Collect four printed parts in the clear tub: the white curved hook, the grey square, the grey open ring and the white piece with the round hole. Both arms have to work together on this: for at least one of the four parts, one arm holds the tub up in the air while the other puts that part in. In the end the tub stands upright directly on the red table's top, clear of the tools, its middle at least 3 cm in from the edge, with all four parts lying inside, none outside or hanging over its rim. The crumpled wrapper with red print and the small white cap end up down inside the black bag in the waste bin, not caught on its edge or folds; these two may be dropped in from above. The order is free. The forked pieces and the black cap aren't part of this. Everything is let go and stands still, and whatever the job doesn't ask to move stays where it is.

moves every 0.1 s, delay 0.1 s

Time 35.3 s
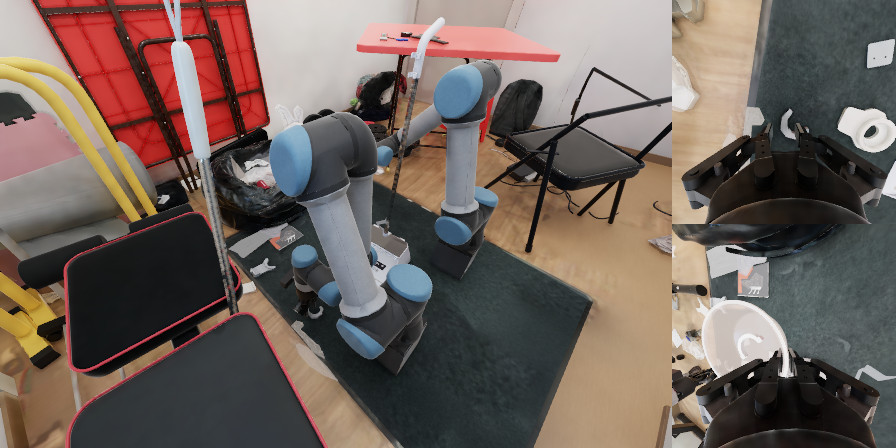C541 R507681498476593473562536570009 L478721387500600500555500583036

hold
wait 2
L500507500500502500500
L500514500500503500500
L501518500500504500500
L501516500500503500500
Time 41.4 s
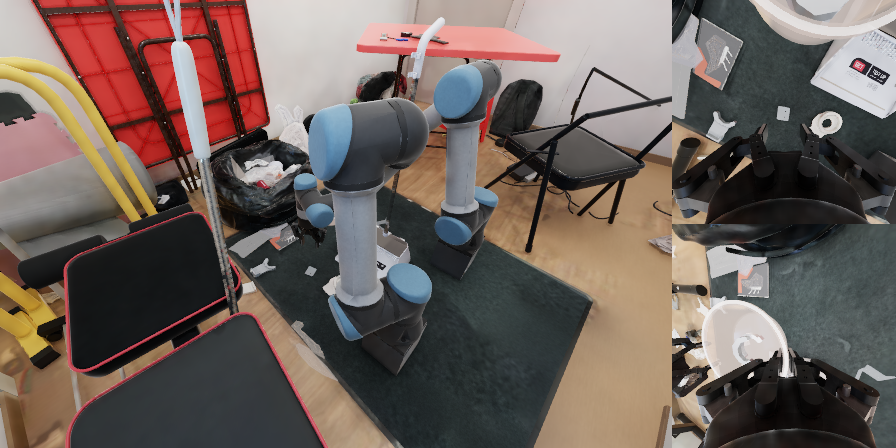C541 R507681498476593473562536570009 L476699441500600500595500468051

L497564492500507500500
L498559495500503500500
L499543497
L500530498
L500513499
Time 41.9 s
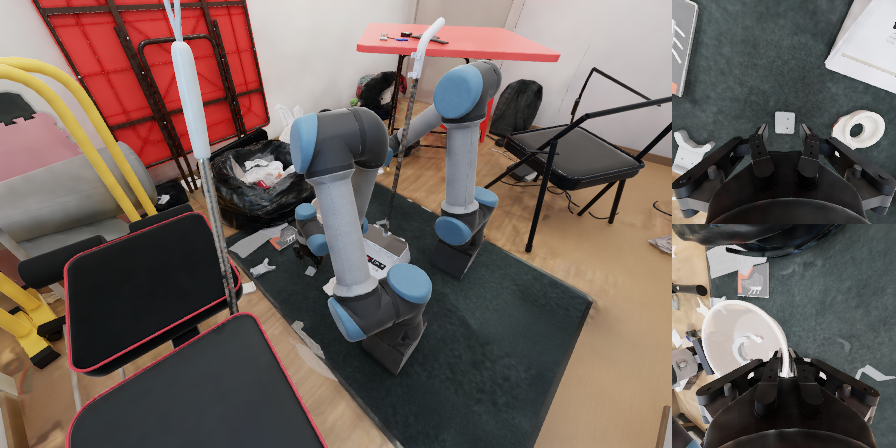C541 R507681498476593473562536570009 L475723439500600500593500462051

L500506500
hold
hold
L500506500
L500512500
L500514500
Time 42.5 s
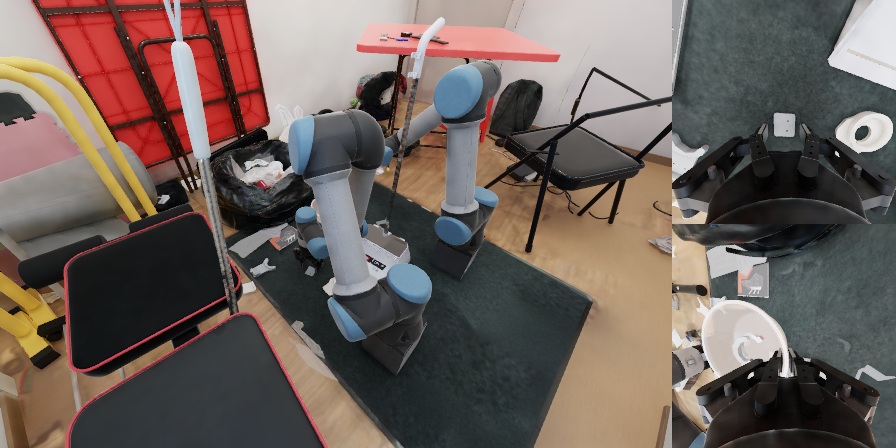C541 R507681498476593473562536570009 L475726439500600500593500462051

L500511500
L500505500
L500502500
L500500501500500500493
L500499501500500500493
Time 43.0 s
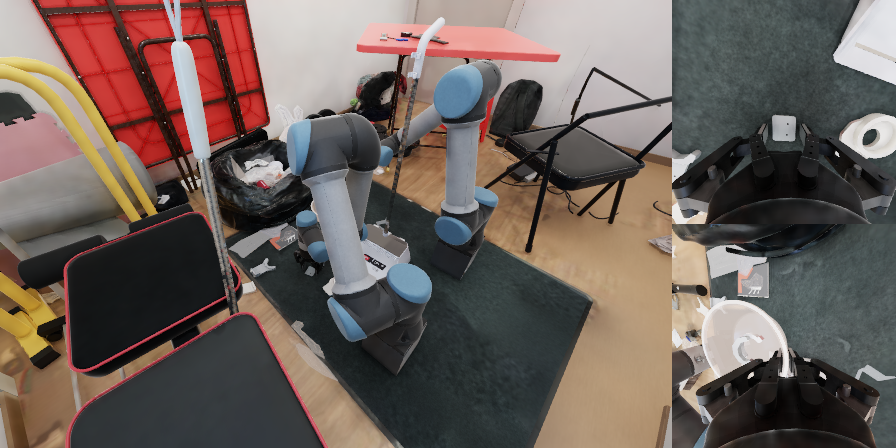C541 R507681498476593473562536570009 L475729439500600500593500462051

L500499501500500500490
hold
L500499500500500500494
hold
L500499500500500500495
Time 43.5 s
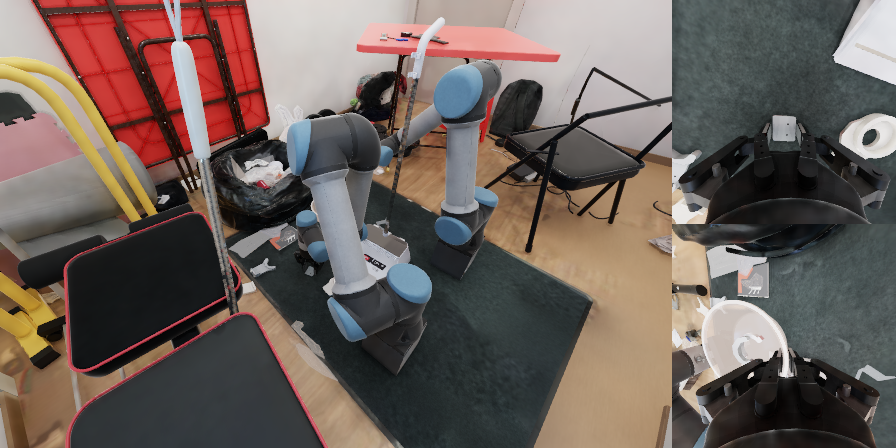C541 R507681498476593473562536570009 L475729439500600500593500462038

hold
L500497500
L500495500
L500491500500500500464
L500488500500500500464
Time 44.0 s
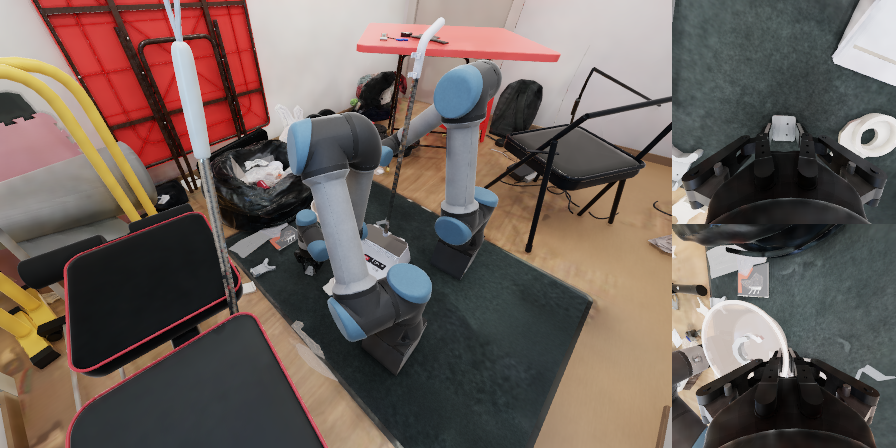C541 R507681498476593473562536570009 L475727439500600500593500462036

L500491500500500500464
L500496499
hold
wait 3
L501490499
L500481500
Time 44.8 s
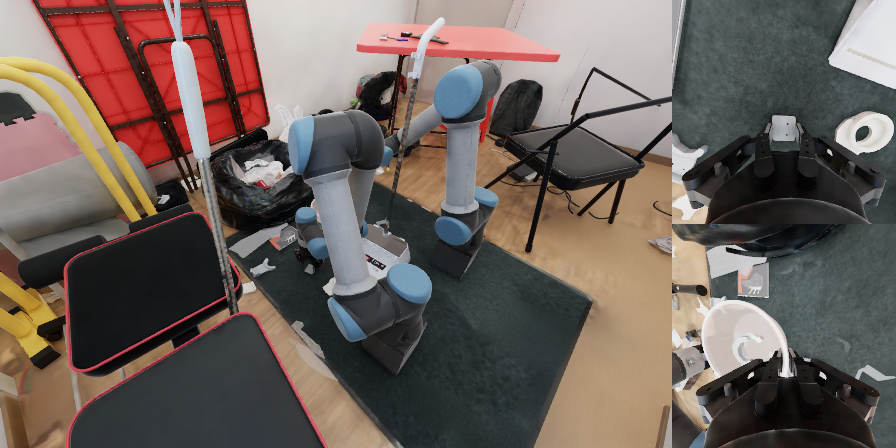C541 R507681498476593473562536570009 L475724439500600500593500462035

L501458502
L501443503
L503428506503497497490
L504427508506494494490
L506426513508493492490
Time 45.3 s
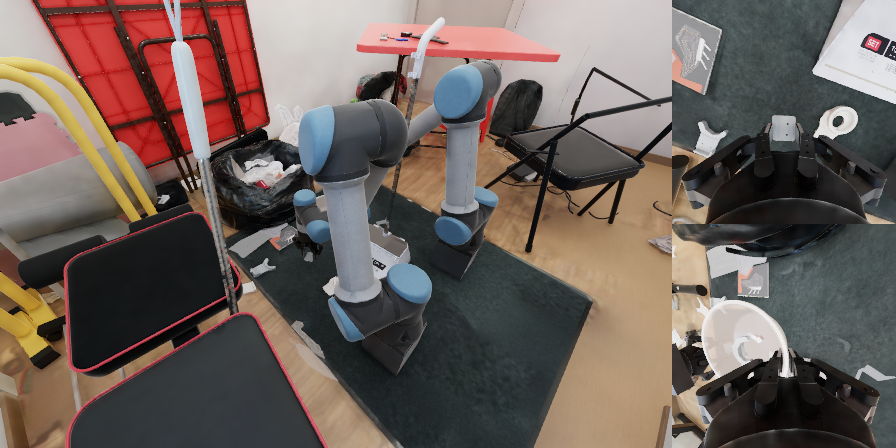C541 R507681498476593473562536570009 L476699440503600503594498465036

L507427516507493492490
L515434528507493492490
L522440538508492492490
L531458551508492492490
L536471557508492493490
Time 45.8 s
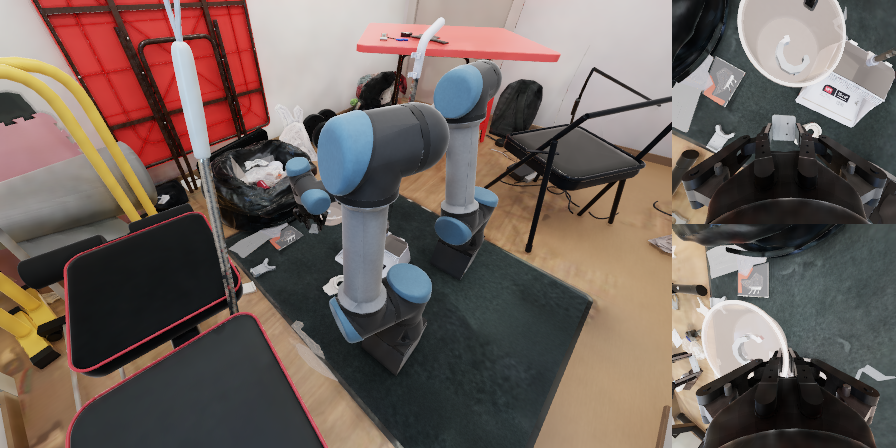C541 R507681498476593473562536570009 L484671454515598516596490475036

L540487562508492493490
L541494563508492492490
L536506556506494493490
L531514548503496496490
L519526529
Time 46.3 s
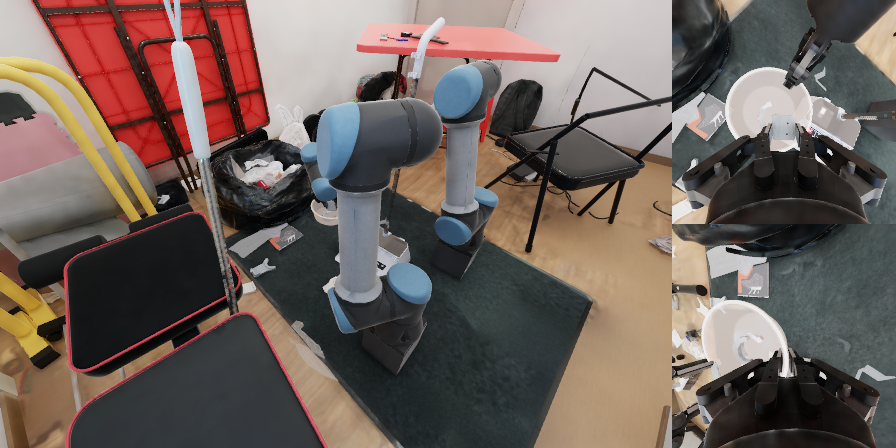C541 R507681498476593473562536570009 L500670479522594527597482484036

L511533516
L504530505
L503523504
L501512502
L501507501
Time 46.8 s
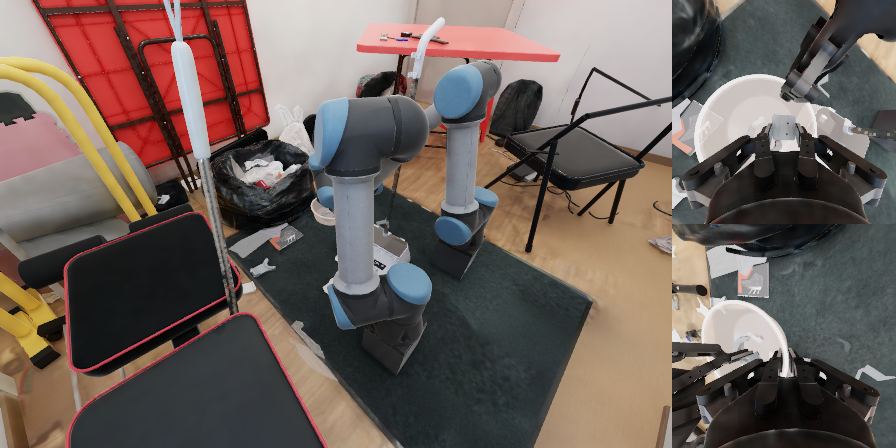C541 R507681498476593473562536570009 L503680484522593528597482485036

L501502500
hold
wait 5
L500500500500500500514
L500500500500500500513
L500500500500500500513
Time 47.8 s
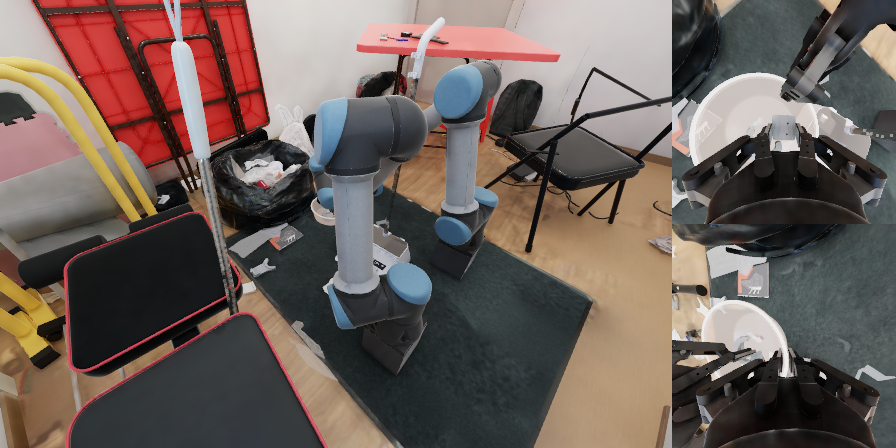C541 R507681498476593473562536570009 L504681484522594528597482485040

L500499500500500500509
L499488498
L498478497
L495459483500500501495
L493448470499500501495
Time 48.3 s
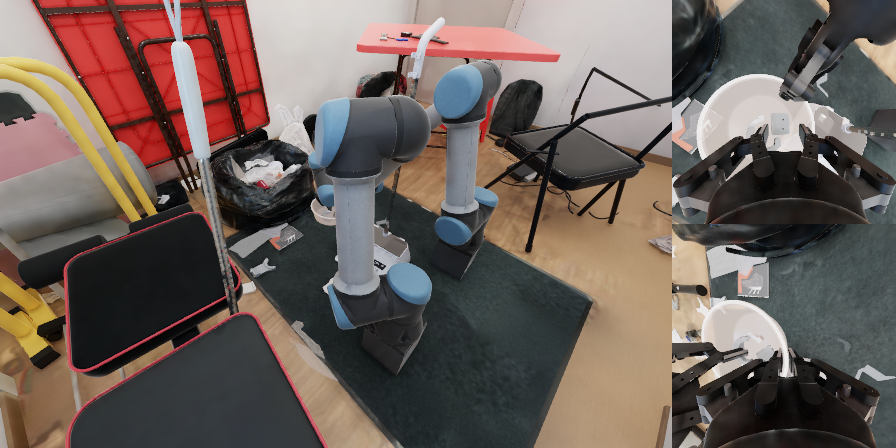C541 R507681498476593473562536570009 L503675482522594527597482485049

L493460445496499504489
L495481430493499505494
L497505420491498507491
L497513422491498507500
L498533430491498507500
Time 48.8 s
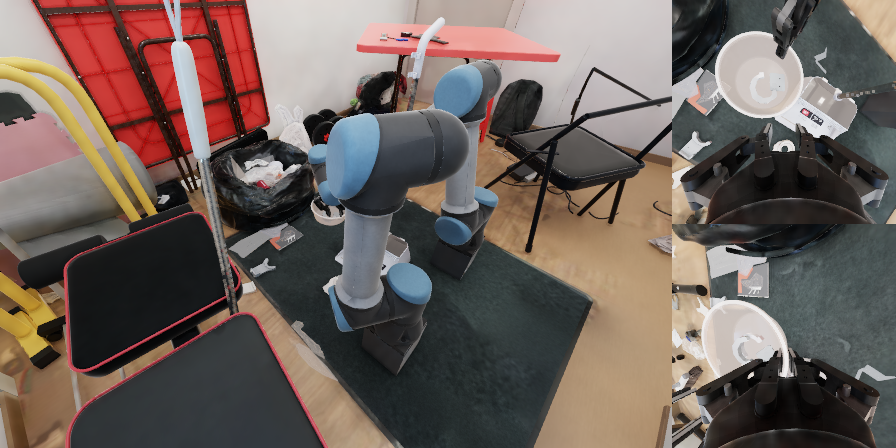C541 R507681498476593473562536570009 L501667452514598517599488489035

L498546439492498507500
L499561451492498506500
L499567458492498506500
L500570466491499506500
L500569470492499506500
